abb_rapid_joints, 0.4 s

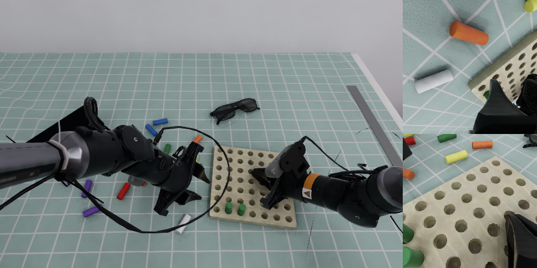R joints 16 109 -28 -37 -46 10, 331 -113 25, 58 60 -55, 72 -70 -1, 0. L joints -36 99 -53 -50 28 -42, 280 24 63, 16 -54 -82, 74 -49 47, 30. Camera 25 32 554, 63 -2 -78, -2 -100 2
T_ROB_R: MoveAbsJ [15.6,108.6,-28.1,-36.8,-46.3,9.9], vmax, fine, tool0;
T_ROB_R: g_MoveTo 0.0;
T_ROB_L: MoveAbsJ [-36.1,99.3,-52.9,-50.1,28.3,-42.2], vmax, fine, tool0;
T_ROB_L: g_MoveTo 29.7;

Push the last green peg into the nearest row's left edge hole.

T_ROB_R: MoveAbsJ [15.7,108.4,-28.1,-37.4,-44.6,10.7], vmax, fine, tool0;
T_ROB_L: MoveAbsJ [-37.4,95.2,-46.8,-49.8,13.9,-24.4], vmax, fine, tool0;
T_ROB_L: g_MoveTo 30.8;
